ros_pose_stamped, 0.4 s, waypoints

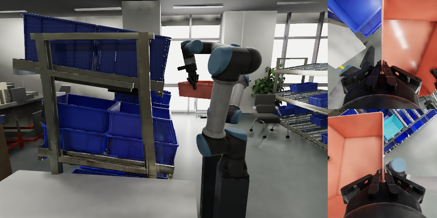R 16 -181 592, 35 -16 -92, -56 -83 -7, 10. L 194 -25 586, -23 0 -97, -55 -82 14, 4. Camera 304 1259 718, 8 -97 -22, -100 -8 0
right_pose: {position: {x: 0.0162, y: -0.1812, z: 0.5925}, orientation: {x: 0.935, y: -0.294, z: 0.196, w: 0.023}}
right_gripper: {position: 0.0102}
left_pose: {position: {x: 0.1940, y: -0.0247, z: 0.5859}, orientation: {x: 0.948, y: -0.297, z: -0.110, w: 0.037}}
left_gripper: {position: 0.0037}

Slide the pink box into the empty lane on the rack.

right_pose: {position: {x: 0.0163, y: -0.1812, z: 0.5924}, orientation: {x: 0.935, y: -0.295, z: 0.196, w: 0.022}}
right_gripper: {position: 0.0000}
left_pose: {position: {x: 0.1939, y: -0.0249, z: 0.5859}, orientation: {x: 0.948, y: -0.297, z: -0.110, w: 0.037}}
left_gripper: {position: 0.0437}
